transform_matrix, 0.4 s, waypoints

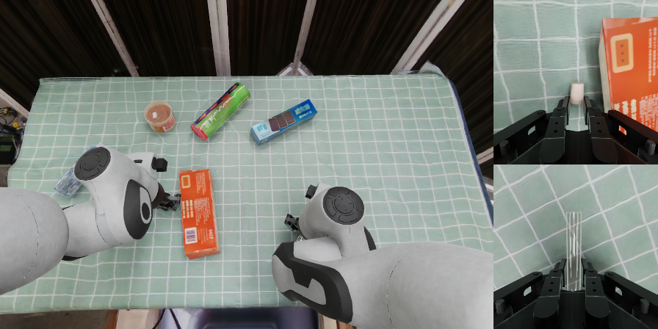R 356 -167 23, 0 0 -100, -38 -93 0, 19. L 420 206 25, 0 -19 -98, -1 -98 19, 18. Camera 233 2 844, 36 -1 -93, 2 -100 2
right matrix: 0.926 -0.378 0.002 0.356 -0.378 -0.926 0.003 -0.167 0.001 -0.003 -1.000 0.023; gripper: 0.019
left matrix: 1.000 -0.007 0.001 0.420 -0.007 -0.982 -0.188 0.206 0.003 0.188 -0.982 0.025; gripper: 0.018

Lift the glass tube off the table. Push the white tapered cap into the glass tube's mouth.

right matrix: 0.926 -0.379 -0.001 0.356 -0.379 -0.926 -0.003 -0.169 0.000 0.003 -1.000 0.051; gripper: 0.000
left matrix: 1.000 -0.007 0.001 0.419 -0.007 -0.982 -0.188 0.205 0.002 0.188 -0.982 0.043; gripper: 0.000
